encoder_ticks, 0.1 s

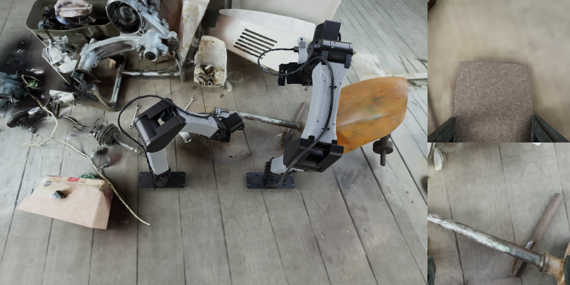R joints -12 78 99 -83 -7 -10, 284 -271 315, 48 2 -88, 0 -100 -2, 98. L joints -59 99 49 -24 -24 -46, 226 -11 17, 47 0 -88, -14 -99 -8, 58. Camera -224 5 879, 42 1 -91, 1 -100 0
1907,2935,3169,1106,1970,1931,98,1378,3177,2600,1775,1778,1522,58

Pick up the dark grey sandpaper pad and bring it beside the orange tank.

1907,2935,3169,1106,1970,1931,98,1387,3182,2595,1832,1796,1527,53
